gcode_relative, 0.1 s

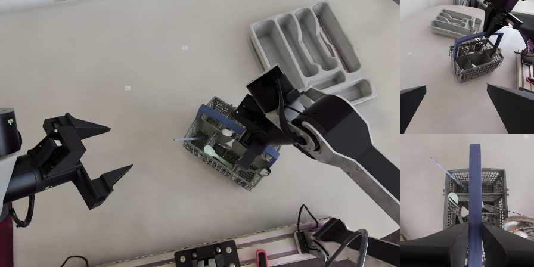R 271 -138 214, 22 22 -95, 70 -71 -1, 16. L 273 125 293, 28 -65 -70, -92 -40 1, 87. Camera 151 -11 761, 25 -5 -97, -19 -98 0

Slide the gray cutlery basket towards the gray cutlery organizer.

T1 G91 G1 X0.0 Y0.0 Z0.0 A0.0 B0.0 C0.0 S0.0
